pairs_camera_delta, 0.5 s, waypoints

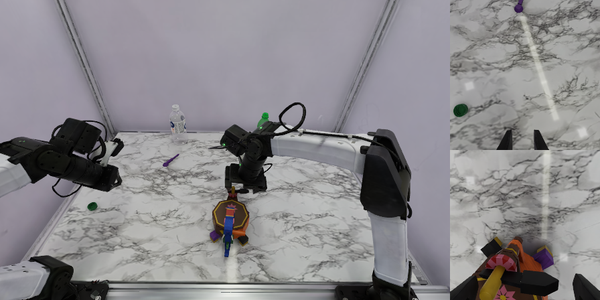R 52 126 695, -16 63 76, 99 13 11, 78. L -319 90 625, 14 33 93, 96 19 -20, 21. Camera 659, 1 -77 -64

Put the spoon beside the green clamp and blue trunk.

R: position x=+0 y=+0 z=+0 grip=+1 | L: position x=+26 y=-39 z=+71 rotation rx=+2.5 ry=+5.6 rz=+2.3 grip=+5
